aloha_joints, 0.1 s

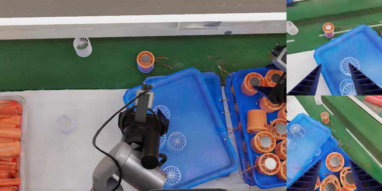R joints -25 -61 -2 -96 -88 79 -132, 441 -291 237, 38 55 -74, 82 -58 0, 66. L joints -18 5 -40 -124 -17 93 57, 380 16 159, 68 -12 -73, -17 -99 0, 65. Camera 141 29 1126, 28 -1 -96, -2 -100 0
[-0.310, 0.087, -0.691, -2.170, -0.289, 1.622, 1.002, 0.63, -0.437, -1.066, -0.038, -1.670, -1.542, 1.370, -2.296, 0.64]

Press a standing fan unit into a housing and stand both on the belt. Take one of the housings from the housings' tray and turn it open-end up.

[-0.396, 0.068, -0.750, -2.105, -0.281, 1.670, 0.921, 0.63, -0.437, -1.066, -0.037, -1.670, -1.542, 1.371, -2.296, 0.64]
